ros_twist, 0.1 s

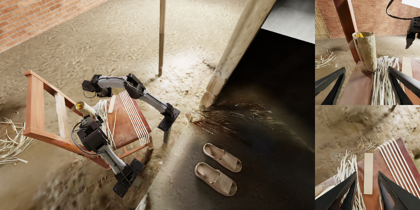R 479 -116 83, 21 -37 -90, -83 -56 4, 48. L 449 106 76, 92 -37 -14, -37 -93 4, 94. Camera -194 230 966, 30 -45 -84, -83 -56 1

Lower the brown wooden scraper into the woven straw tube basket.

right_twist: {linear: {x: -0.003, y: 0.005, z: 0.003}, angular: {x: 0.00, y: 0.00, z: 0.00}}
right_gripper: {position: 0.048}
left_twist: {linear: {x: 0.000, y: 0.000, z: 0.000}, angular: {x: 0.00, y: 0.00, z: 0.00}}
left_gripper: {position: 0.094}
